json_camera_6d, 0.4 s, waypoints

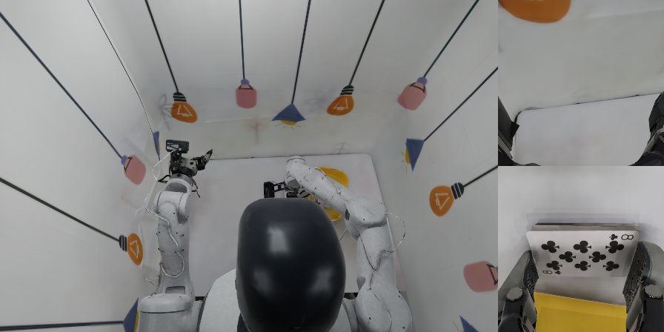R 185 130 1319, 2 45 89, -2 -89 45, 78. L -200 -62 1067, 13 -74 66, 99 9 -9, 120. Camera 1258, -2 -45 -89
{"right": {"position": [0.185, 0.130, 1.319], "rotation": [-1.000, 0.029, 0.004, -0.024, -0.890, 0.455], "gripper": 0.078}, "left": {"position": [-0.200, -0.062, 1.067], "rotation": [-0.009, -0.671, -0.742, 0.992, 0.088, -0.092], "gripper": 0.120}}

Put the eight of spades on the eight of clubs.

{"right": {"position": [0.185, 0.128, 1.318], "rotation": [-1.000, 0.028, 0.003, -0.024, -0.891, 0.453], "gripper": 0.087}, "left": {"position": [-0.200, -0.062, 1.067], "rotation": [-0.009, -0.671, -0.742, 0.992, 0.088, -0.092], "gripper": 0.120}}
